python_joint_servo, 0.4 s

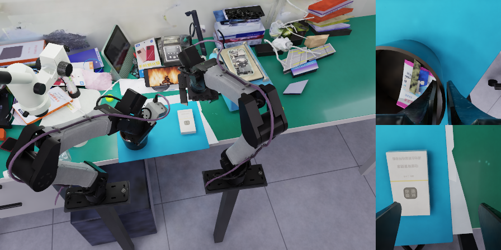R joints 23 75 54 -43 12 21, 267 -143 119, 48 -3 -88, -2 -100 2, 76. L joints -43 64 33 -28 5 15, 171 63 64, 31 -42 -85, -85 -53 -5, 9. Camera -451 -8 1037, 56 -8 -83, -14 -99 0
right.servo_j([0.403, 1.311, 0.944, -0.747, 0.218, 0.369])
right.gripper.move(0.076)
left.servo_j([-0.748, 1.114, 0.570, -0.491, 0.089, 0.256])
left.gripper.move(0.009)

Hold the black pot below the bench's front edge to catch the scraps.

right.servo_j([0.396, 1.281, 0.977, -0.778, 0.185, 0.336])
left.servo_j([-0.735, 1.138, 0.557, -0.418, 0.138, 0.273])
left.gripper.move(0.026)
